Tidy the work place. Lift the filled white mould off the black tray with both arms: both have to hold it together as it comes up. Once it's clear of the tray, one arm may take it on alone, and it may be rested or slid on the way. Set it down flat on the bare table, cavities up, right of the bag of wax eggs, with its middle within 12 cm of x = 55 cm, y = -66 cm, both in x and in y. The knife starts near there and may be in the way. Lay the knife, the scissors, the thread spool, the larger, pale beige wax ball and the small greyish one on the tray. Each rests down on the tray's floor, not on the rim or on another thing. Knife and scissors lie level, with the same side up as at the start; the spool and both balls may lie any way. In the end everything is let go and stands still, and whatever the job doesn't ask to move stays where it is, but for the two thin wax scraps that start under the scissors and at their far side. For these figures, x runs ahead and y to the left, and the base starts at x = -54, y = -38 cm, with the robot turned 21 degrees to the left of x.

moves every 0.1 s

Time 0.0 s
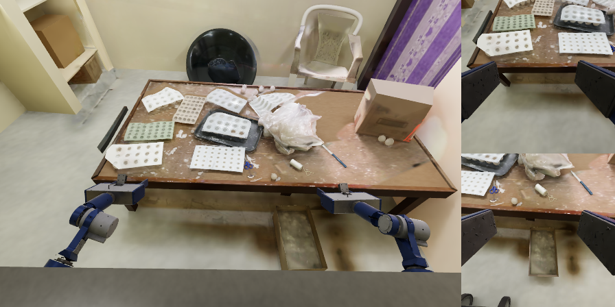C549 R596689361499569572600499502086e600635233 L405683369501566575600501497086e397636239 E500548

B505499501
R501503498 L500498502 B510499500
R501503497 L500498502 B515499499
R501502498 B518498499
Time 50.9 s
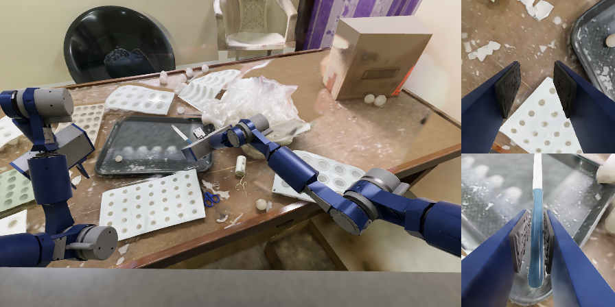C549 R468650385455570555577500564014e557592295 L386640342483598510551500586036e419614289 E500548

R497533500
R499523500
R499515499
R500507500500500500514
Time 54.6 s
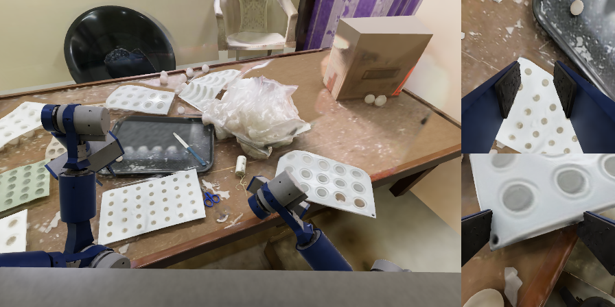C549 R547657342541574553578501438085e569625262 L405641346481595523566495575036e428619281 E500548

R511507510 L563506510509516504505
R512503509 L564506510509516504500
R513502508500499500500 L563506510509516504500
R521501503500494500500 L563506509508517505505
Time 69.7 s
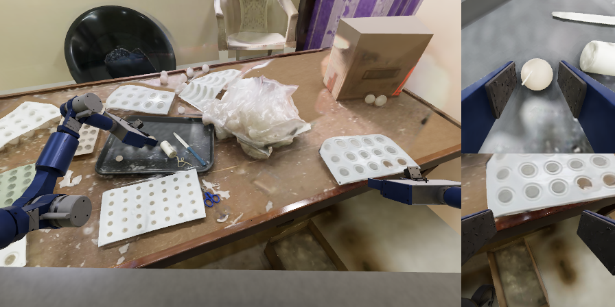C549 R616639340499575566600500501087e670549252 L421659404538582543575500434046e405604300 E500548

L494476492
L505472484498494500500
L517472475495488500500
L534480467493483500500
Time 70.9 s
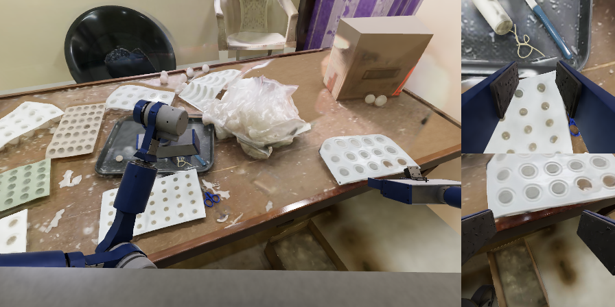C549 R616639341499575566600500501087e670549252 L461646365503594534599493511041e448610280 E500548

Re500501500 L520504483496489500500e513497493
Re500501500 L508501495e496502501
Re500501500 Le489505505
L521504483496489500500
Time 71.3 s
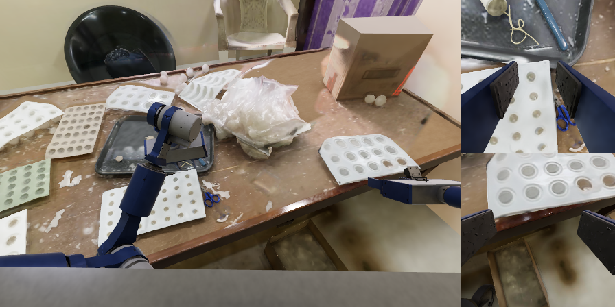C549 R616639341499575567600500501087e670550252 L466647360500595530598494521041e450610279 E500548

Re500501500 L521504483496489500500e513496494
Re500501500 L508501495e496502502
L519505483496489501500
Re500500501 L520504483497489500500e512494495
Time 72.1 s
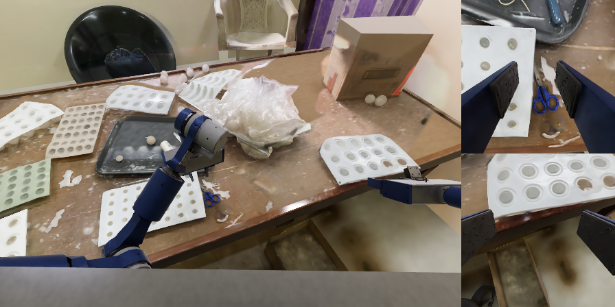C549 R616639341499575567600500501087e670550252 L475649353496597525593495535041e451609278 E500548

Re500500501 Le491502507
L519504484496490500500
Re500501500 L519504484496490501500e509493500
Re500500500 L507501495e494500507
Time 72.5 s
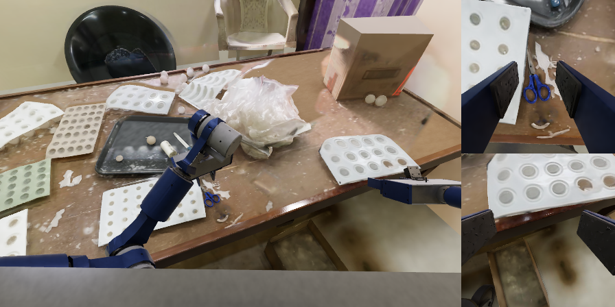C549 R616639341499575567600500501087e670550252 L480649349493597522590497543041e454607279 E500548

Re500500501 Le487503509
L519504484496490500500
Re500501500 L519504484496490500500e509493500
Re500501500 L506501495e494500506
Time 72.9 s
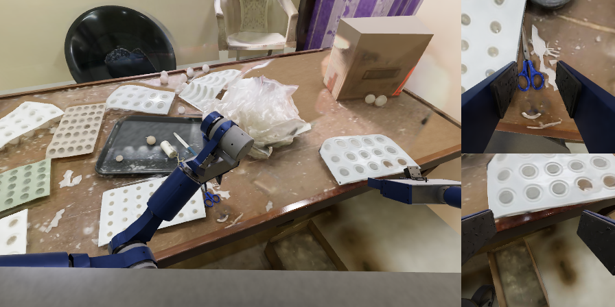C549 R616639341499575567600500501087e670550252 L485650345492598518586498551041e455605279 E500548

L507503492498495500500
Re500500501 L507503492498495500500e500498503
L510503490498494501500
L507503492498495501500
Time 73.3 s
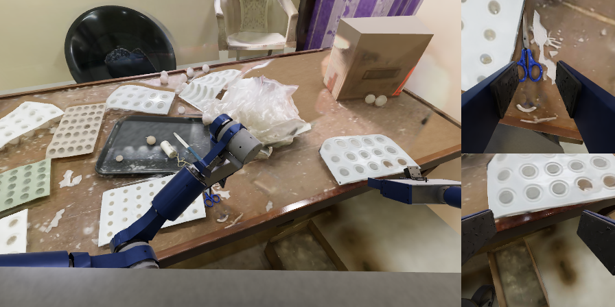C549 R616639341499575567600500501087e670550252 L489651342490598514582500557041e457604280 E500548

L501501498
L498501500
L498501499
L498501499
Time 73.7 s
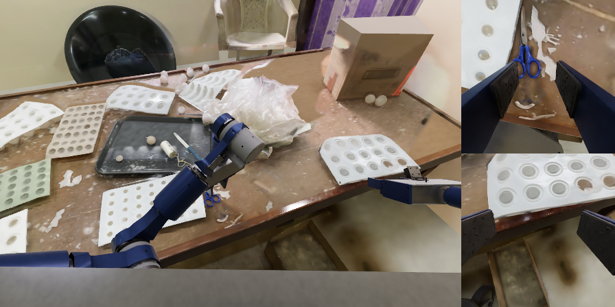C549 R616639341499575567600500501087e670550252 L489651341490599514582500557041e457603280 E500548

L499501499
L499501500
hold
hold
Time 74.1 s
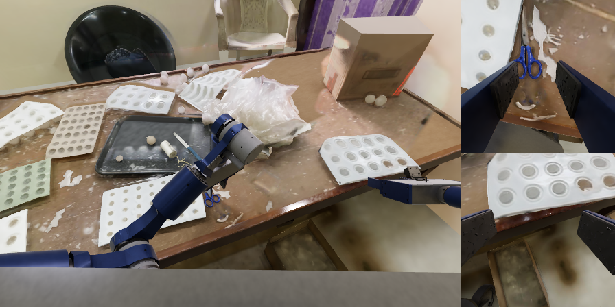C549 R616639341499575567600500501087e670550252 L489651341490599514582500558041e456604280 E500548

hold
hold
L498508502500498500481
L496515504500497500481
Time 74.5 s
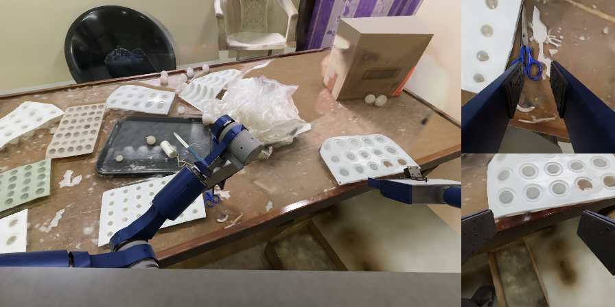C549 R616639341499575567600500501087e670550252 L489652342490598514581500559028e456604280 E500548

L496516504500498500482
L497516503500498500486
L498515501500499500495
L499513500
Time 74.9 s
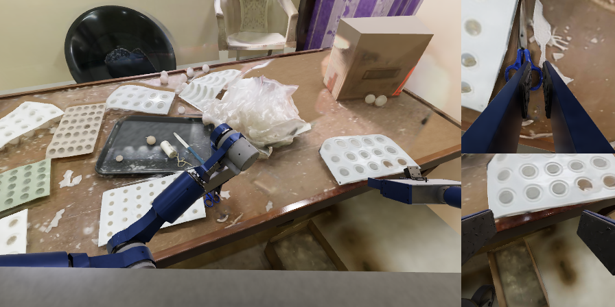C549 R616639341499575567600500501087e670550252 L488660343489599514579500561011e454606280 E500548

L499507500
hold
hold
hold
L500502500
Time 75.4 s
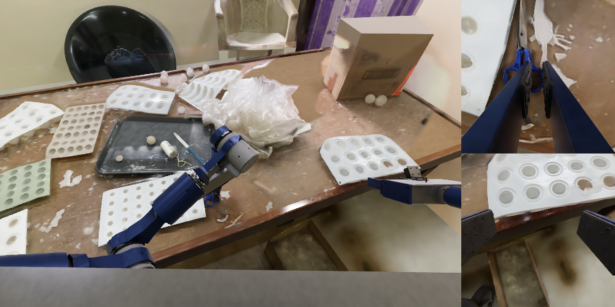C549 R616639341499575567600500501087e670550252 L487661343489599513580500561011e454606279 E500548

L501504500
L500503500
L500503500
L501504500
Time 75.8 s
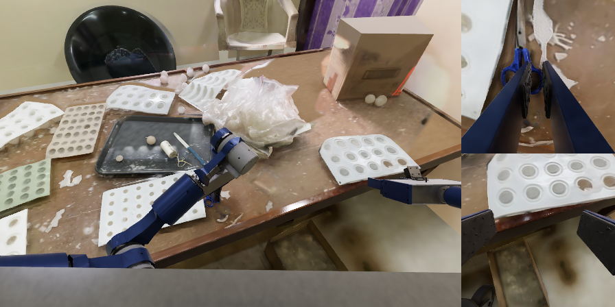C549 R616639341499575567600500501087e670550252 L487662343489599513580500561011e454607279 E500548

L500502500
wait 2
L500499500
L500498499
hold
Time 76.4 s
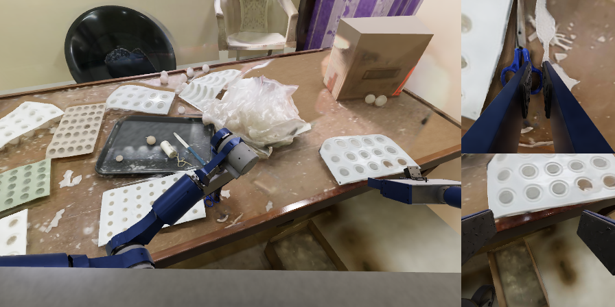C549 R616639341499575567600500501087e670550252 L487662343489598514579500561011e454607279 E500548

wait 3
L500501500
L505501503
L509500505
L511500506
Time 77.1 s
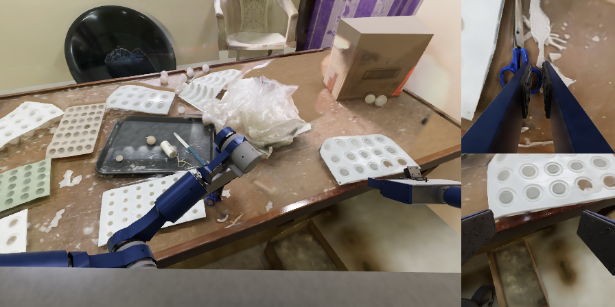C549 R616639341499575567600500501087e670550252 L489662344489598514579501561011e455605280 E500548

L511500507
L511500507
L511500506
L506490500499500499516
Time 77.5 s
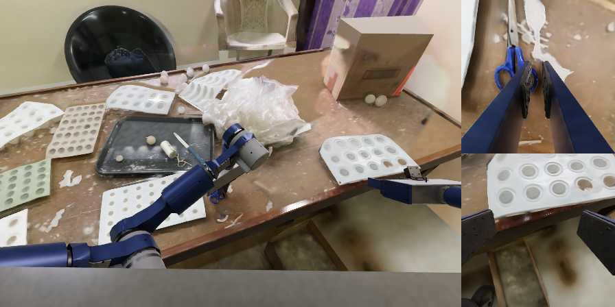C549 R616639341499575567600500501087e670550252 L493662347489598514579501561011e457600283 E500548

L500481494497500498516
L497479487495500496540
L497479482493500494540
L498489489496500496518
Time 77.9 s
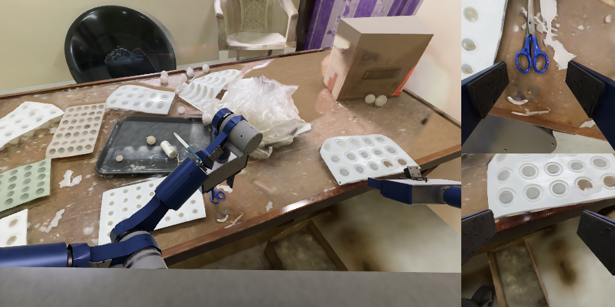C549 R616639341499575567600500501087e670550252 L492653341495600506579501561066e457600283 E500548

L499498498
hold
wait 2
Re500502500 L500501500500500500494e497500503
L499509498501500499494
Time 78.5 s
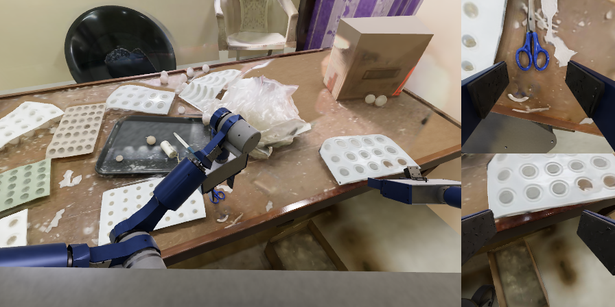C549 R616639341499575567600500501087e670550252 L493654340496600506579500561064e457601282 E500548

L496516497502500497500
L496519497
L498519499
L500517500
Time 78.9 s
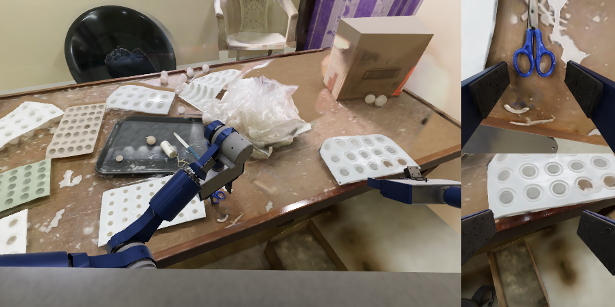C549 R616639341499575567600500501087e670550252 L492661340499600507579497561063e454606280 E500548

L500516500
L500509500500500500480
L500502500500500500480
L501501501500500500492
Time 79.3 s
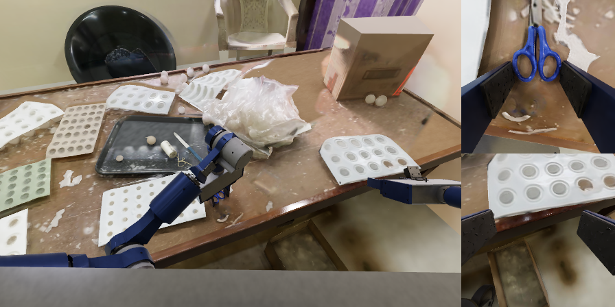C549 R616639341499575567600500501087e670550252 L491664340498600507580498561051e454607279 E500548

L501501501500500500492
L501500500500500499492
hold
hold
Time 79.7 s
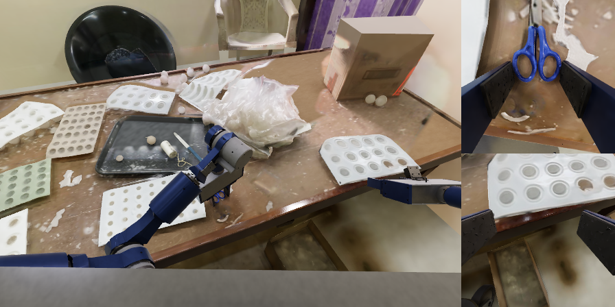C549 R616639341499575567600500501087e670550252 L491664340498600507579497561051e454607279 E500548

hold
hold
L507489497
Re500502500 L507489497e502496503
L509484496
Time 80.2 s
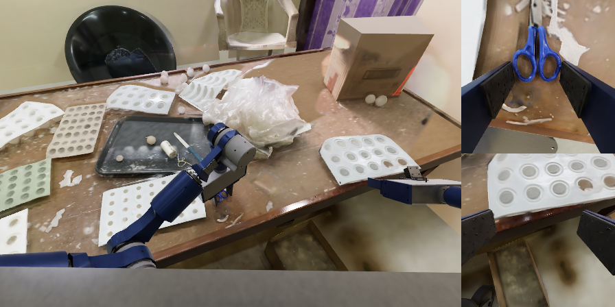C549 R616639341499575567600500501087e670550252 L494660339499600506580497561051e454606280 E500548

L498472501
L486465508501501500490
L465472519501502500490
L449479527500503500490
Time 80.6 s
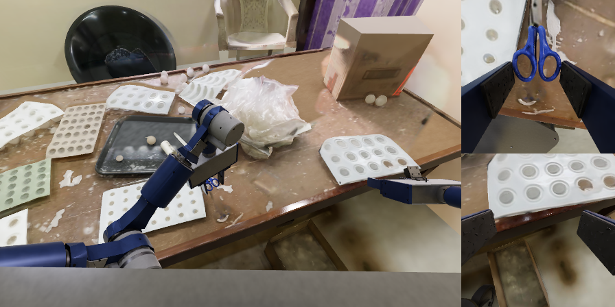C549 R616639341499575567600500501087e670550252 L484648344499600507581497558051e451603285 E500548

L442487529500503501490
L441492530500503500490
L441499530500502500490
L441504531501502500490
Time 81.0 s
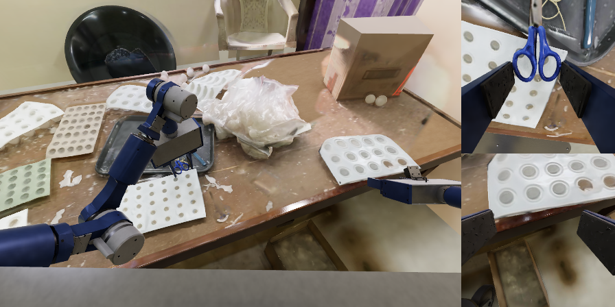C549 R616639341499575567600500501087e670550252 L461645356499600507584497555051e439603294 E500548

L441506530501502500490
L440507530500502500490
L441506530500503500490
L441506530501502500490
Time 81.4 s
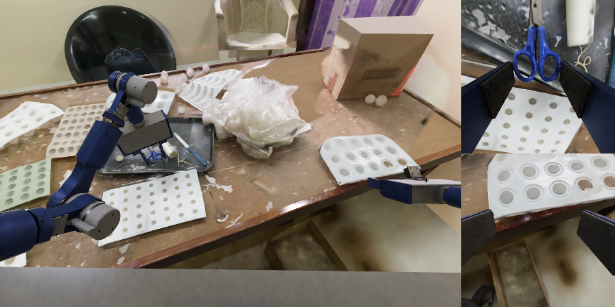C549 R616639341499575567600500501087e670550252 L433649371500600508586496550051e421601302 E500548

L447509527500502500490
L452511524
L472521514
L491530505
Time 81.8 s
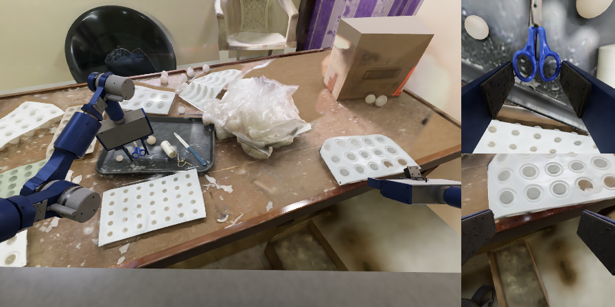C549 R616639341499575567600500501087e670550252 L417657380500600508587496549051e411597305 E500548

L498525500
L500516500
L500508500500501500514
L500501500500501500512
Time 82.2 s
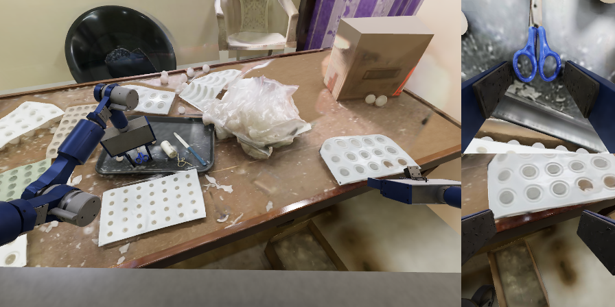C549 R616639341499575567600500501087e670550252 L417663380500600508587496549061e411598304 E500548

hold
hold
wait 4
L500488499
L499476498
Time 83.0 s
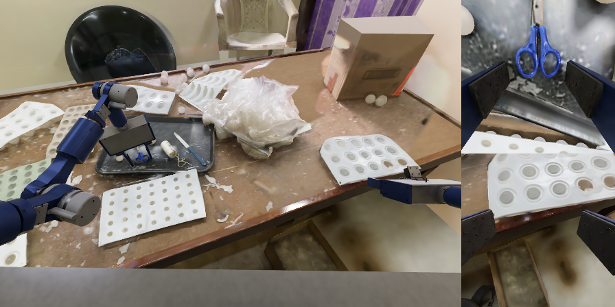C549 R616639341499575567600500501087e670550252 L417661379500600507588497548063e411598304 E500548

L492471490
L485470480
L475479467
L467486458
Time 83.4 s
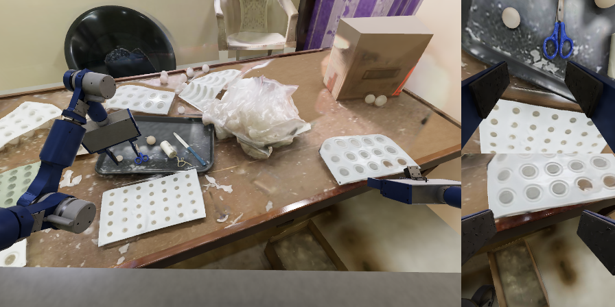C549 R616639341499575567600500501087e670550252 L409648369500600508588496548063e406603300 E500548

L464488454
L464488455
L465489457
L467488459
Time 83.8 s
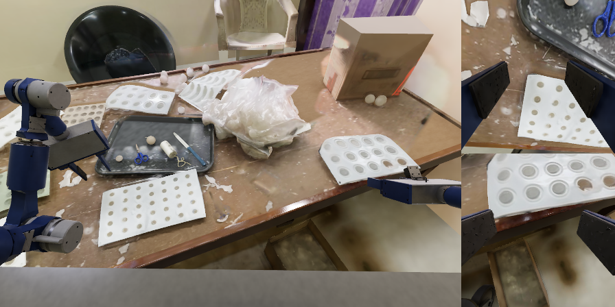C549 R616639341499575567600500501087e670550252 L393642350500600508587496548063e398612292 E500548

L475491469
L483494478
L492498489
L498500498
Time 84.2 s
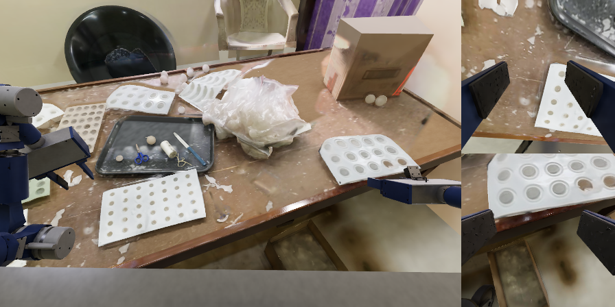C549 R616639341499575567600500501087e670550252 L387640342500600507587496549063e394614289 E500548

hold
hold
hold
hold
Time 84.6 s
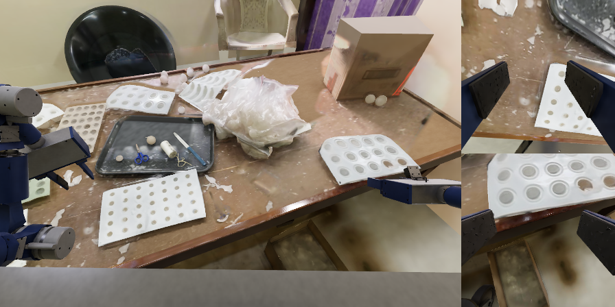C549 R616639341499575567600500501087e670550252 L387640342500600507587496549063e394614289 E500548

hold
hold
hold
hold
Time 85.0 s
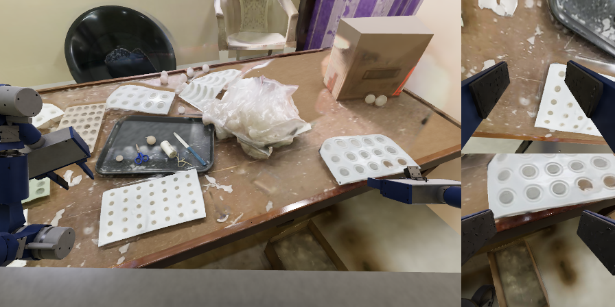C549 R616639341499575567600500501087e670550252 L387640342500600507587496549063e394614289 E500548

hold
hold
hold
hold
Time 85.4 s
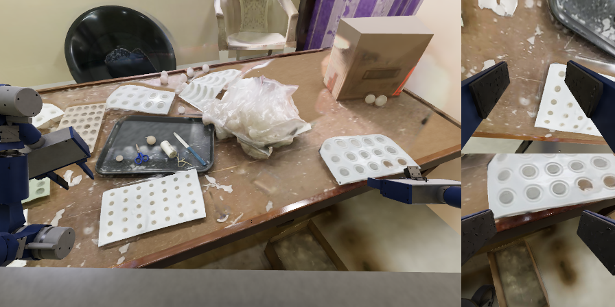C549 R616639341499575567600500501087e670550252 L387640342500600507587496549063e394614289 E500548

done
